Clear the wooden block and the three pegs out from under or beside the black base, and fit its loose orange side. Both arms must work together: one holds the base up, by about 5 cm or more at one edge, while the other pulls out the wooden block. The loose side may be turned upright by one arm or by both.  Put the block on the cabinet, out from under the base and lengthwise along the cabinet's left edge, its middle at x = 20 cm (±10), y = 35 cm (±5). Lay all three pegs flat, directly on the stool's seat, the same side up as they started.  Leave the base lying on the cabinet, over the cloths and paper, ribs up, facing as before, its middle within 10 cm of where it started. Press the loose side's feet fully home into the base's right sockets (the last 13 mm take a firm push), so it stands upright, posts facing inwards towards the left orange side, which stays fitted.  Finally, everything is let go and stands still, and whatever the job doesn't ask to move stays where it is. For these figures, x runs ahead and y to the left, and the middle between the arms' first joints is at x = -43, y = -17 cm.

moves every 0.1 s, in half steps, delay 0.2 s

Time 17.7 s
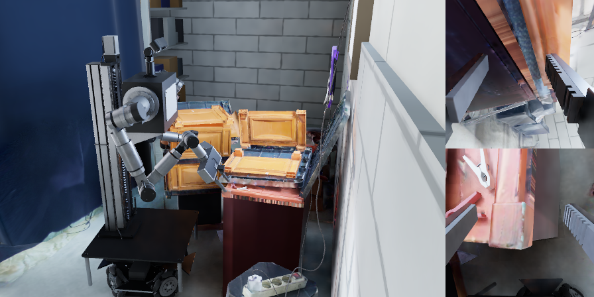C520 R509696668551585516480530407061e425675625 L505703746561509421485404477042e397669783

R559478542469466528500 L497488494481504508500
R542486529478476521500 L500494498490502503500
R526488519487486512500
R511494509494494505500
hold
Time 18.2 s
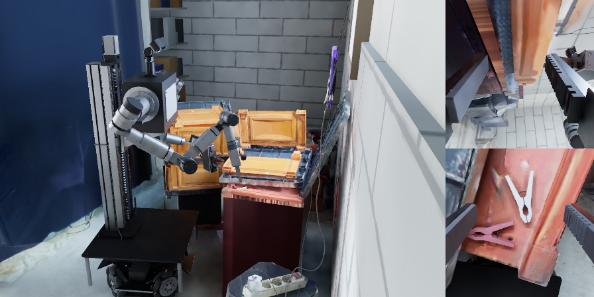C520 R523692679522597503504502400061e461654639 L504700744557497418492400498042e401671787

hold
hold
R506520499500500500474
R512538501500500500474
R512546501498500500484
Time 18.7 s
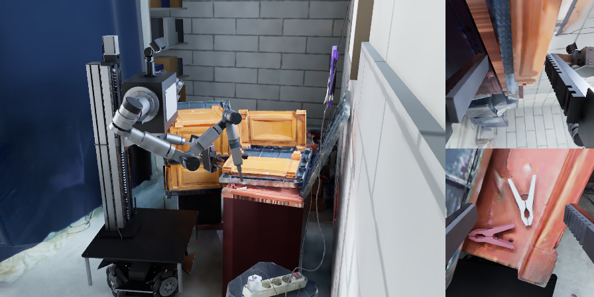C520 R524692679521598502506501400056e463652640 L504700744557497418492400498042e401671788

R512544499498500500495
R508536499
R506528499
R506524499
R506524499
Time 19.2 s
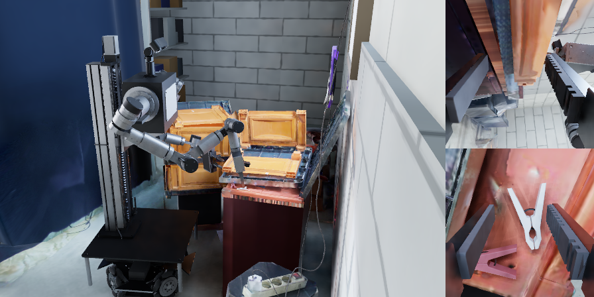C520 R527701680521598501506500400037e461654640 L504700744557497418492400498042e401671788

R502514500
hold
hold
hold
R500500500500500500463
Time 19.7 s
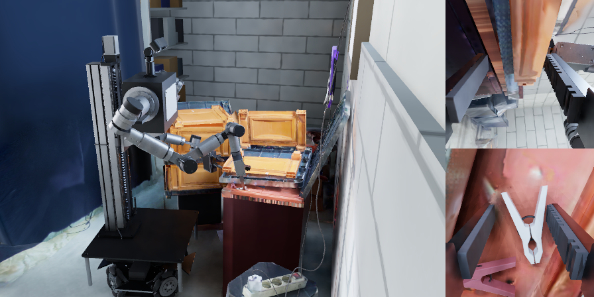C520 R527706680520598501506500400036e460655639 L504700744557497418492400498042e401671788

R500500500500500500463
R500500500500500500474
R500500500500500500475
R500500500500500500475
R493476493
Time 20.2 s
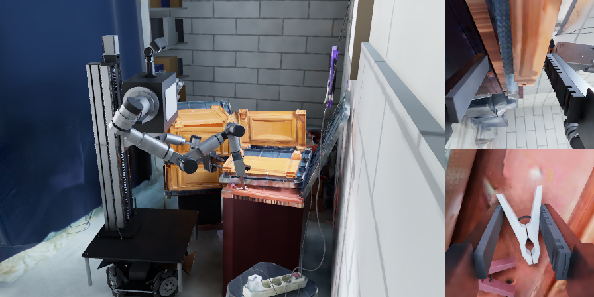C520 R527706680520598501506500400025e460655639 L504700744557497418492400498042e401671788

R486452487
R486452487
R488462487
R493480493
R500496498
hold
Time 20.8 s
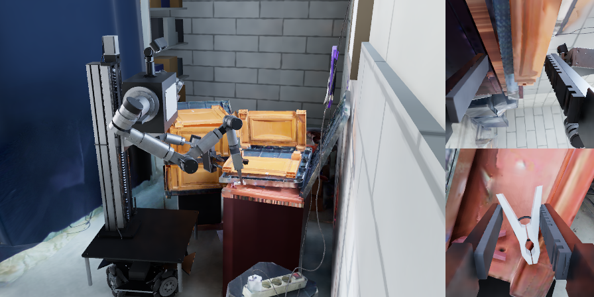C520 R525697677521598501506500400025e461654638 L504700744557497418492400498042e401671788

hold
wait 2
R499498472 L498500500500500500538
R500498444 L500500500500500500538
R501508399 L500500500500500500528
R501514371 L500500500500500500515
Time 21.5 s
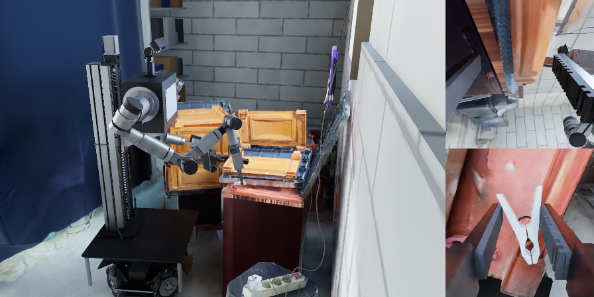C520 R525696673521598501506500400025e461655635 L504700744557497418492400498059e401671788

R500536359
R500556357
R501560363 L508500483
R500562359 L516502468500496500500
R500562359 L520500465
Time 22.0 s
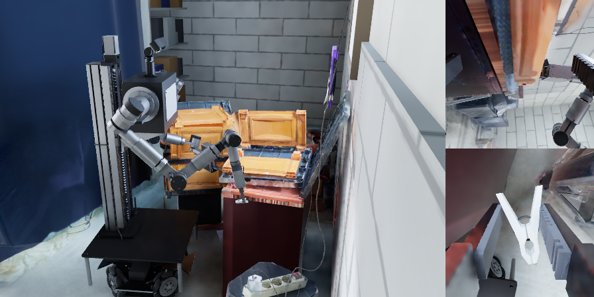C520 R525705639521598501507500400025e455663613 L504701744557497418492400498080e401671787

R498562359 L519500470
R500562359 L517500474
R501562363 L517498476
R499560363e470496449 L516498478
R498560359500504500490e476492452 L516500478
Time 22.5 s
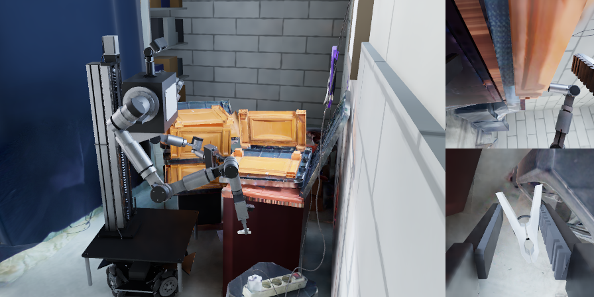C520 R526719606521598501507500400025e445667593 L509701736558497419492400497080e404671782

R499554371 L509500489
R501550383
R498542410
R499534434
R501534460
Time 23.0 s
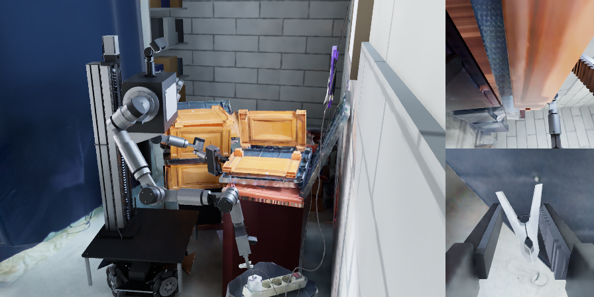C520 R525736569521598501505500400025e440663580 L511700732558497418492400498080e406671780

R501536478
R500532486
R501530490
R502516496
hold
